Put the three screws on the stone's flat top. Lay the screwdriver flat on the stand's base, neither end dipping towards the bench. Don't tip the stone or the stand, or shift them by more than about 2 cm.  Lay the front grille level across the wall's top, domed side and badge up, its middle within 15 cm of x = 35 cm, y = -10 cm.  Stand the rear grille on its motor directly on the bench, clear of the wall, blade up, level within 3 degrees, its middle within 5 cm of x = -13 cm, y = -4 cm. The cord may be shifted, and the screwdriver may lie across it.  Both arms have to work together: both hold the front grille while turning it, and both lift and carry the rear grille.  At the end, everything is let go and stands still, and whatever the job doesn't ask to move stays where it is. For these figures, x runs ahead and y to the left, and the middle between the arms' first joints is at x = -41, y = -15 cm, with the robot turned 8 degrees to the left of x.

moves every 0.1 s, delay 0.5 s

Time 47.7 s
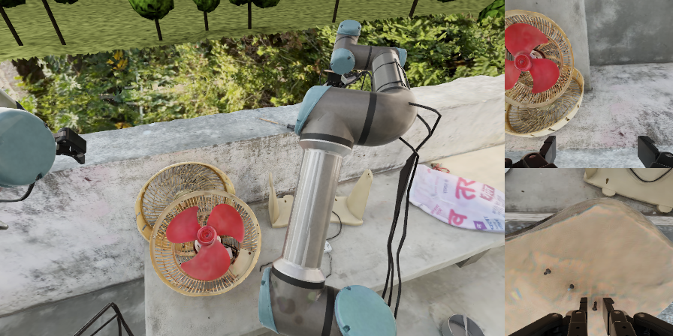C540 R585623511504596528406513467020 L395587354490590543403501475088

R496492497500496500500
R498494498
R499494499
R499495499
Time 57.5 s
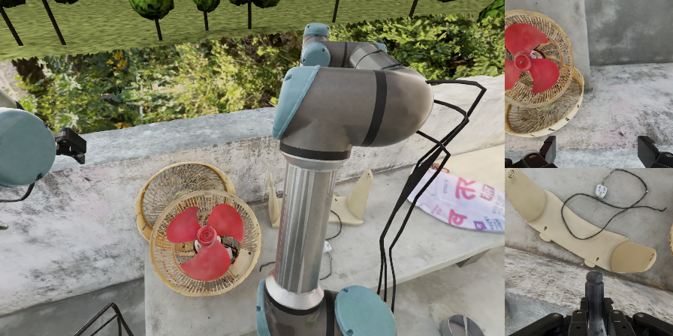C540 R545622463496600502414498449019 L395587354490590543403501475088

R504485479501533503490
R504485479501533503490
R504485479501533503490
R504485479501533503490
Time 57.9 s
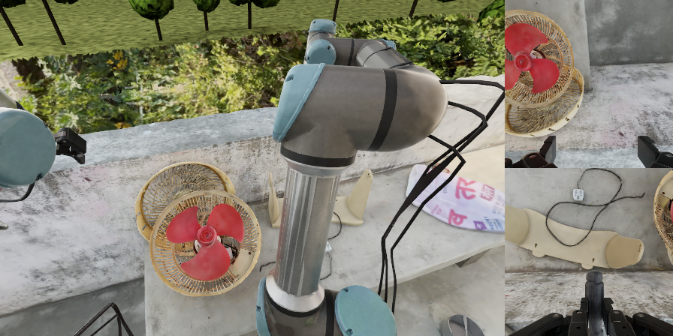C540 R546618458495600504403496474019 L395587354490590543403501475088

R504486479501533503490
R504486479501533503490
R503486479501534503490
R503486479501534503490
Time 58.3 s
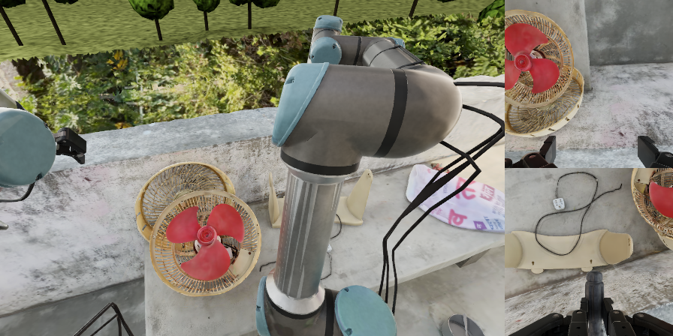C540 R547615453494600506400493502019 L395587354490590543403501475088

R503485479501534503490
R504485479501533503490
R504485479501533503490
R504485479501533503490
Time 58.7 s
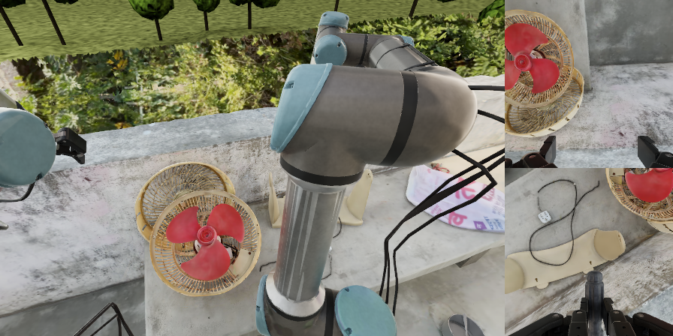C540 R548612447493599509405491529019 L395587354490590543403501475088

R504485478501533503490
R504484478501533503490
R504484477501533503490
R505484476501534503490
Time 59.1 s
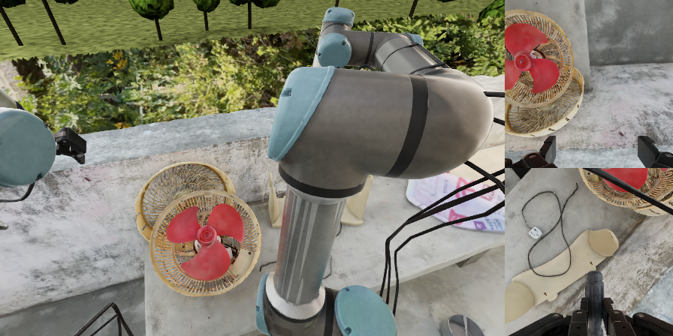C540 R549608442493599511417488554019 L395587354490590543403501475088

R505484475501534503490
R505483474501534503490
R505483473501533503490
R505482472501533503490
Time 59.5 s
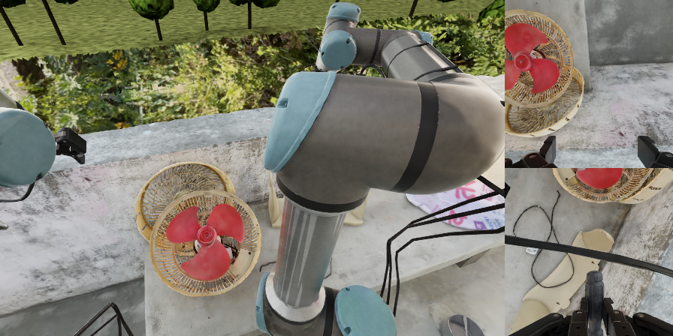C540 R550605437494599513435486575019 L395587354490590543403501475088

R505481471501533503490
R505483474501529502490
R504485477501525502490
R503489484500518501490
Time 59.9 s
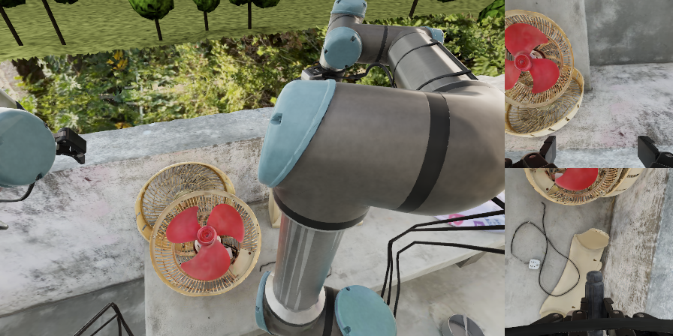C540 R551601432496599516458484590019 L395587354490590543403501475088

R502493489500511501490
R502496494500506500490
R501498497500503500490
R501499498
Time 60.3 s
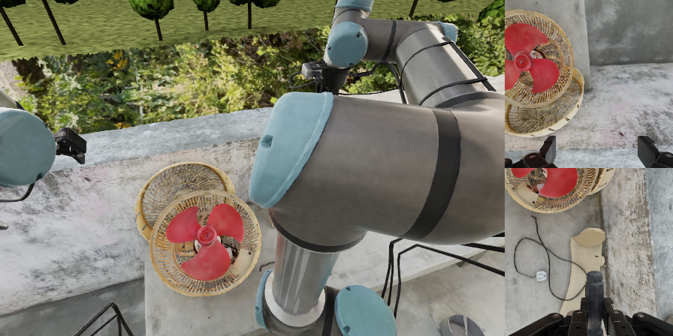C540 R552596425498598517484483597019 L395587354490590543403501475088

hold
hold
hold
R502504503
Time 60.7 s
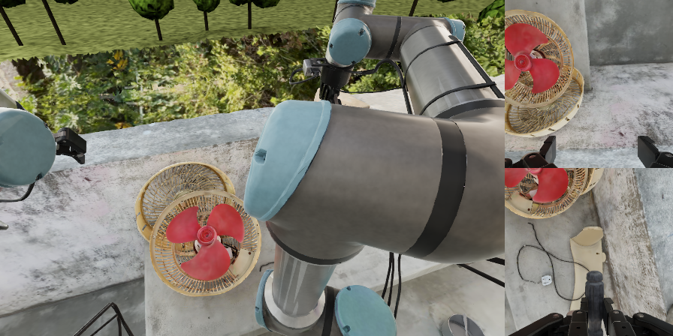C540 R553594422499598518495482598019 L395587354490590543403501475088

R504514512
R507529526
R511550542
R514572556
R515595567
R515616573
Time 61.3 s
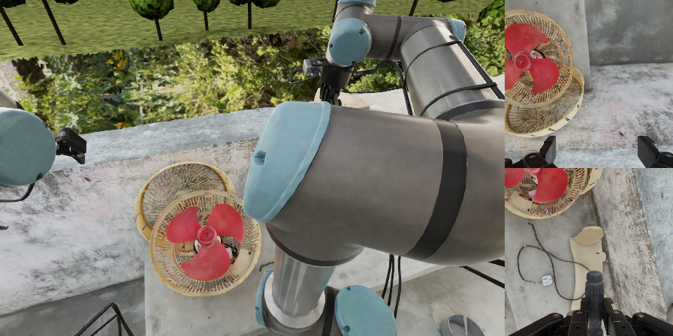C540 R553594422499598518496482598019 L395587354490590543403501475088

R511596557
R508610556
R506624552
R503601540
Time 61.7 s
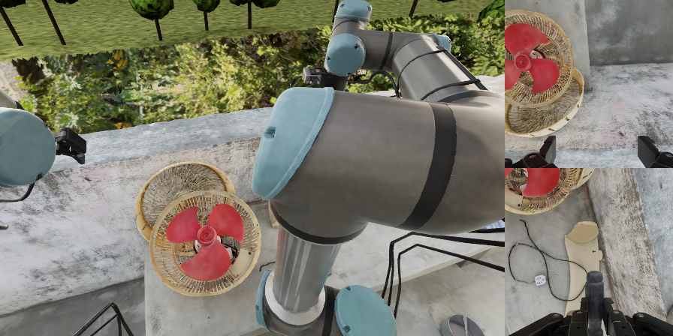C540 R555605431499598518496482598019 L395587354490590543403501475088

R501618538
R498631532
R497606523
R494620518
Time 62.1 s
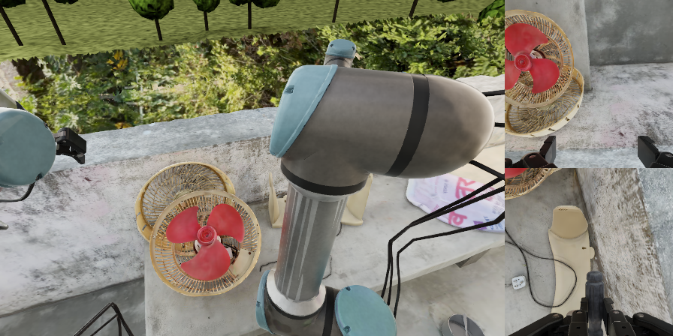C540 R558629446499598518496482598019 L395587354490590543403501475088

R491626510
R492601506
R490608500
R488608493
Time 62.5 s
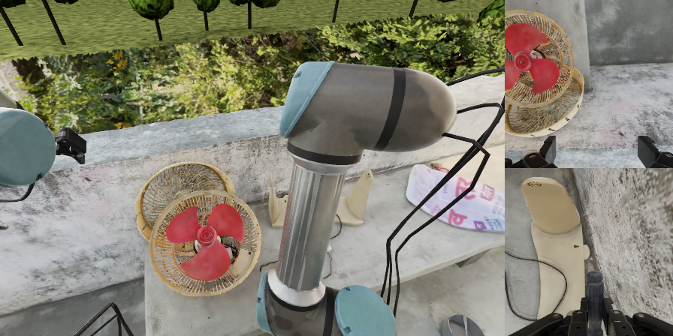C540 R558657456499598518496482598019 L395587354490590543403501475088

R486609488
R485603484
R486588483
R489566485
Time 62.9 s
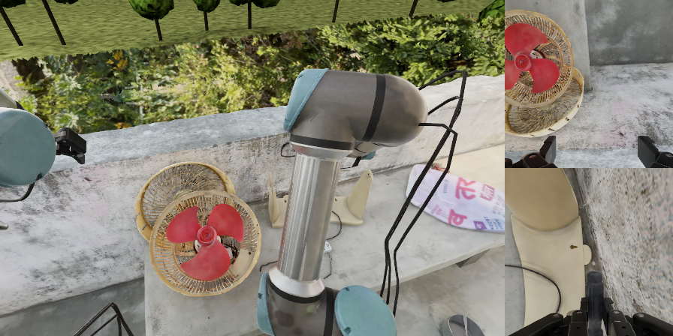C540 R557685459499598518496482598019 L395587354490590543403501475088

R492543489
R495525493
R497513496
R498507498
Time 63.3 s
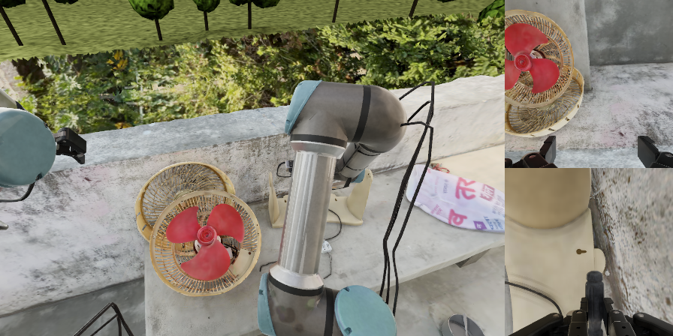C540 R554710457499598518496482598019 L395587354490590543403501475088

R499504499
hold
hold
R500498501
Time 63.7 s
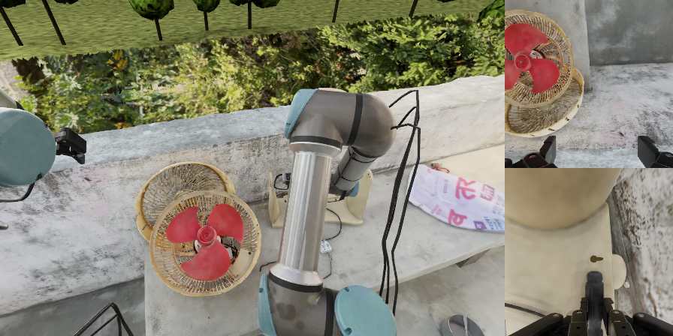C540 R552722454499598518496482598019 L395587354490590543403501475088

R500498501
R500497501
R501497501
R501497501
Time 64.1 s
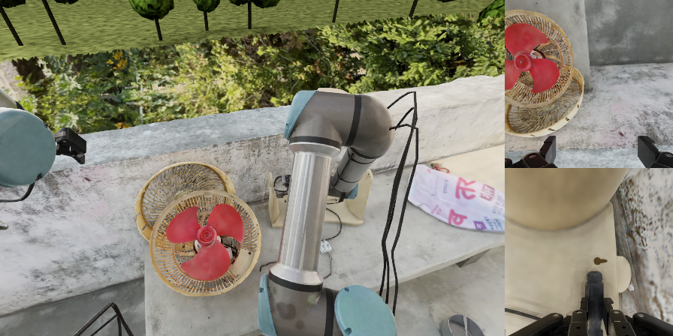C540 R552724454499598518496482598019 L395587354490590543403501475088

R501497501
R501497501
R501497501
R501497501
R501497501
R501498501
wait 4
R499503500
R499506500
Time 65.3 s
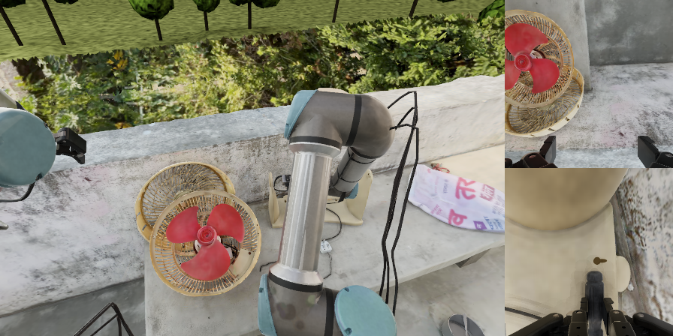C540 R552723454499598518496482598019 L395587354490590543403501475088

R499508500
R499509500
R499509500
R499508499
R499507499
R499507499
R499507499
R499507499
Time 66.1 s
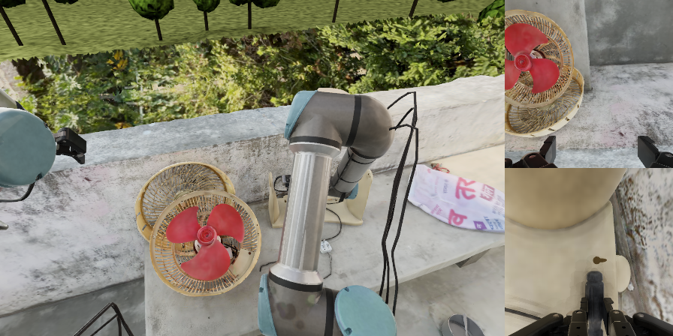C540 R552724454499598518496482598019 L395587354490590543403501475088

R499507499
R500500500
hold
hold
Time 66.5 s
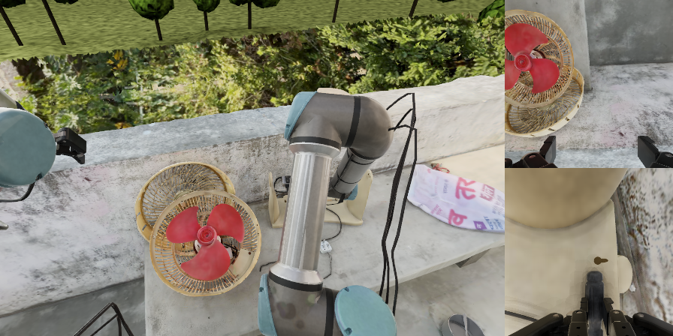C540 R552726454499598518496482598019 L395587354490590543403501475088

hold
hold
hold
hold
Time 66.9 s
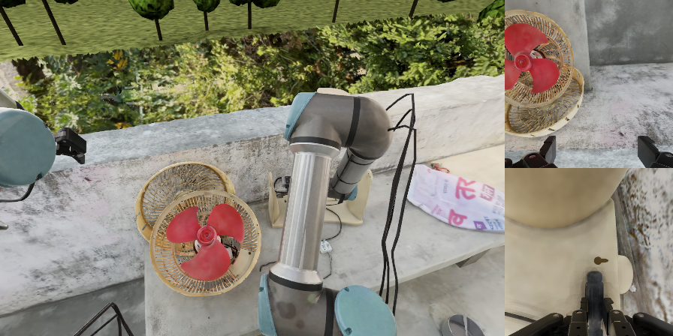C540 R552726454499598518496482598019 L395587354490590543403501475088

R500499499500500500517
R500498499500500500517
R500498500500500500517
R500497499500500500517
R500489498500500500515
